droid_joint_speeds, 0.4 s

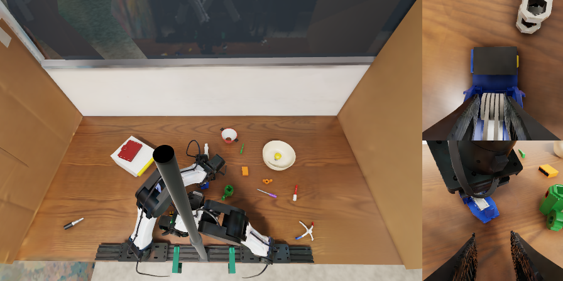R joints 76 121 66 -46 62 100, 224 24 60, 84 -30 -46, -31 -95 5, 38. L joints -42 120 75 -31 -24 -50, 359 19 24, 44 16 -88, 21 -97 -7, 25. Camera -91 -44 1017, 55 2 -83, 1 -100 -1

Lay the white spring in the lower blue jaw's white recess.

[0.00, 0.00, 0.00, 0.00, 0.00, 0.00, 0.62, 0.00, -0.07, 0.11, -0.20, 0.01, 0.00, 0.68]
